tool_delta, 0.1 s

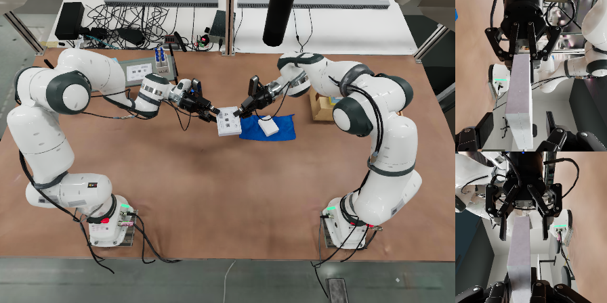R 56 897 565, -80 0 -59, 1 100 0, 25. L -23 898 559, 88 0 -48, 0 -100 0, 68. Camera 1159, 2 91 40, 100 -2 0

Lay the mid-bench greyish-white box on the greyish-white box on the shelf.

R500500500500500500475 L500500500500500500497
